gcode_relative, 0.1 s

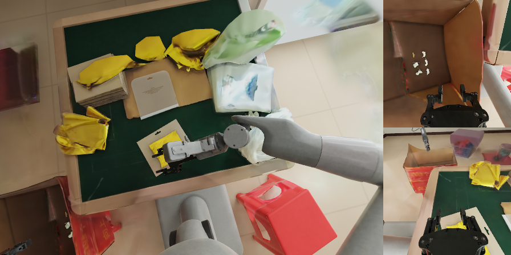R 301 34 163, -5 91 -42, 100 5 -1, 43. L 148 564 75, 14 -24 -96, 10 -96 26, 38. Camera 284 -70 703, 19 -4 -98, -24 -97 -1

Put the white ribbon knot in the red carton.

T1 G91 G1 X0.0 Y0.0 Z0.0 A0.0 B0.0 C0.0 S43.4
T2 G91 G1 X-0.4 Y-0.3 Z2.1 A0.0 B0.0 C0.0 S38.7
